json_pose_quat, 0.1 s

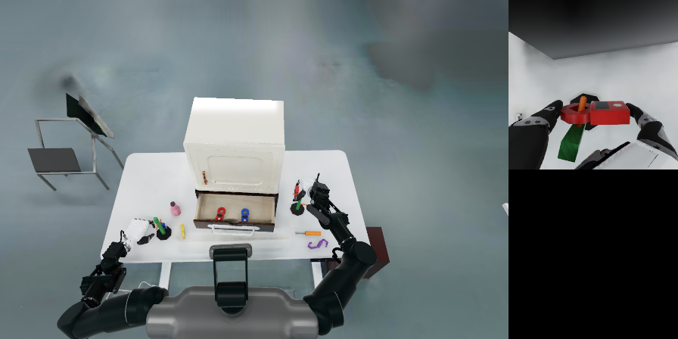R 537 -236 119, 3 33 -94, 99 -16 -2, 64, tips 10 98 204, 9 186 212, -5 121 139, -23 127 137, -41 133 146. L 366 391 48, 32 -35 -88, 93 -7 37, 22, tips 4 112 199, 6 164 204, 14 120 137, 31 123 129, 49 129 136. Camera -140 -47 1267, 57 0 -82, 2 -100 1
{"right": {"position": [0.537, -0.236, 0.119], "rotation": [0.116, -0.751, -0.638, -0.121], "gripper": 0.064, "thumb": [0.010, 0.098, 0.204], "index": [0.009, 0.186, 0.212], "middle": [-0.005, 0.121, 0.139], "ring": [-0.023, 0.127, 0.137], "little": [-0.041, 0.133, 0.146]}, "left": {"position": [0.366, 0.391, 0.048], "rotation": [0.246, 0.733, 0.634, 0.007], "gripper": 0.022, "thumb": [0.004, 0.112, 0.199], "index": [0.006, 0.164, 0.204], "middle": [0.014, 0.120, 0.137], "ring": [0.031, 0.123, 0.129], "little": [0.049, 0.129, 0.136]}}

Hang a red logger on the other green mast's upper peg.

{"right": {"position": [0.538, -0.240, 0.122], "rotation": [0.115, -0.751, -0.638, -0.122], "gripper": 0.077, "thumb": [0.010, 0.097, 0.204], "index": [0.009, 0.185, 0.212]}, "left": {"rotation": [0.246, 0.733, 0.634, 0.008], "gripper": 0.028, "index": [0.006, 0.163, 0.203]}}
